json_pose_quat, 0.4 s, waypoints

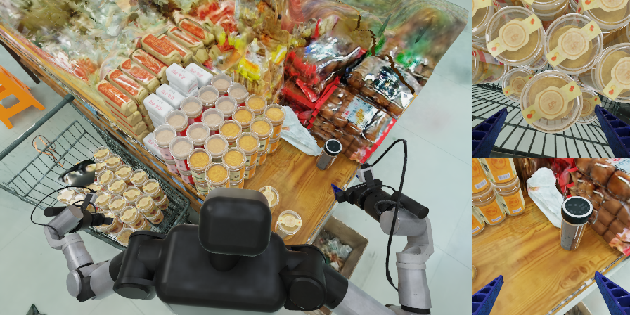R 342 -411 239, 74 32 -59, 39 -92 -1, 103. L 224 604 -90, 39 -2 -92, -7 -100 -1, 102. Camera -96 -38 1200, 46 3 -89, 8 -100 0
{"right": {"position": [0.342, -0.411, 0.239], "rotation": [0.094, -0.873, -0.178, -0.443], "gripper": 0.103}, "left": {"position": [0.224, 0.604, -0.090], "rotation": [0.003, 0.979, -0.035, 0.199], "gripper": 0.102}}

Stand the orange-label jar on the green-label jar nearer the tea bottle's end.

{"left": {"position": [0.228, 0.604, -0.136], "gripper": 0.103}}
